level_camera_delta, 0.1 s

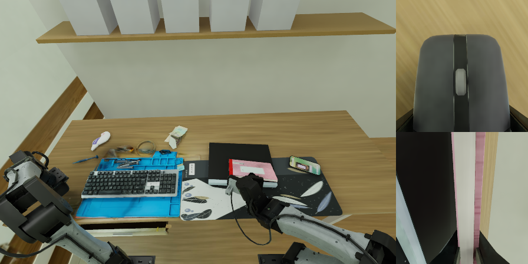R 210 689 352, 19 47 86, 3 -88 47, 11. L -637 722 333, -27 95 19, 56 -1 83, 60. Camera 806, -2 75 66, 100 2 0

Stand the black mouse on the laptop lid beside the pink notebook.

R499489548507492507489 L541477506500502501489
